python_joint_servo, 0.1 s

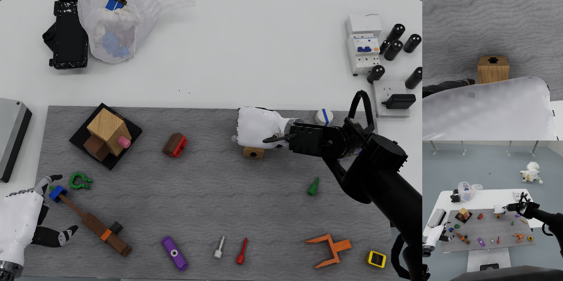R joints 71 -13 -16 38 -127 -21 28, 504 -90 76, 0 0 -100, 14 99 0, 58, tips -57 103 188, -61 180 203, -63 120 151, -83 124 141, -103 129 132. L joints 18 52 -54 -114 108 35 23, 327 286 168, 44 -64 -63, 90 28 33, 91, tips 33 89 185, 33 209 191, 43 127 147, 64 131 139, 85 135 132. Camera 150 3 977, 36 1 -93, 2 -100 0
right.servo_j([1.246, -0.219, -0.287, 0.667, -2.208, -0.366, 0.487])
right.gripper.move(0.058)
right.move_thumb(-0.057, 0.103, 0.188)
right.move_index(-0.061, 0.180, 0.203)
right.move_middle(-0.063, 0.120, 0.151)
right.move_ring(-0.083, 0.124, 0.141)
right.move_little(-0.103, 0.129, 0.132)
left.servo_j([0.310, 0.910, -0.937, -1.990, 1.882, 0.603, 0.397])
left.gripper.move(0.091)
left.move_thumb(0.033, 0.089, 0.185)
left.move_index(0.033, 0.209, 0.191)
left.move_middle(0.043, 0.127, 0.147)
left.move_ring(0.064, 0.131, 0.139)
left.move_little(0.085, 0.135, 0.132)

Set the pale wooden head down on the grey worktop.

right.servo_j([1.231, -0.204, -0.290, 0.642, -2.210, -0.378, 0.488])
right.gripper.move(0.055)
